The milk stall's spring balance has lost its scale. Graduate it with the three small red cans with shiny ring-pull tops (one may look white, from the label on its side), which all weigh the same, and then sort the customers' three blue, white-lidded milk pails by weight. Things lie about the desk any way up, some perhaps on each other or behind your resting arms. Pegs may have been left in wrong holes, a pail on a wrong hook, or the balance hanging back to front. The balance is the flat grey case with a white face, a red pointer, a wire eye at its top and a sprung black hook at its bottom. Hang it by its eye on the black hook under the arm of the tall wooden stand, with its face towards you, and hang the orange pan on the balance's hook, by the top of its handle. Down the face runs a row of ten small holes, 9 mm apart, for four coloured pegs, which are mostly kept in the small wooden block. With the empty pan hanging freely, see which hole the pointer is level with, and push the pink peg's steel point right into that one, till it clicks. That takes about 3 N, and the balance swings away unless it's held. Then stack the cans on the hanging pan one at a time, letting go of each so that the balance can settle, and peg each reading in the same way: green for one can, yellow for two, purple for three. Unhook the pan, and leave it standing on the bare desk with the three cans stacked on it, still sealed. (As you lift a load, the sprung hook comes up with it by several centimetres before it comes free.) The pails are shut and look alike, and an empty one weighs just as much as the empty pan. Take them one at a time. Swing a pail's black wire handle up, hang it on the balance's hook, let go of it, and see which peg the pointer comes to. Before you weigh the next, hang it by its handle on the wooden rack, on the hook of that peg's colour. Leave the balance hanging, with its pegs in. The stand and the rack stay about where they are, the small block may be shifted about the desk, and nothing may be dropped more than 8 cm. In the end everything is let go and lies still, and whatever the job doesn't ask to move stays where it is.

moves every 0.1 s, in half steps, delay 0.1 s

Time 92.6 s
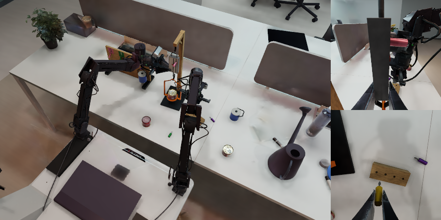C553 R542774466506599513587500451010 L511731493592502462462497408018

R507538482480500509490
R501530484486500505490
R499524488490500506490
R499524488492500506490
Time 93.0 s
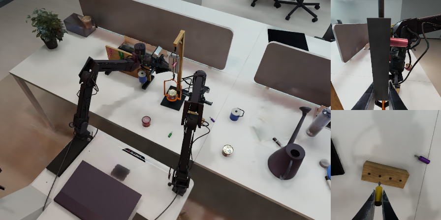C553 R544780464502600503587499451010 L511731493592502462462497408018

R499522488492500504490
R500520490492500504490
R498520490492500504490
R498520490492500504490
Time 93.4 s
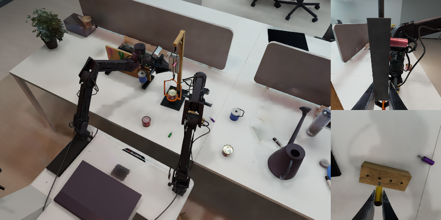C553 R544784464501600501587500451010 L511731493592502462462497408018

R498516490494500504490
R498512490
R498506490
R496504490
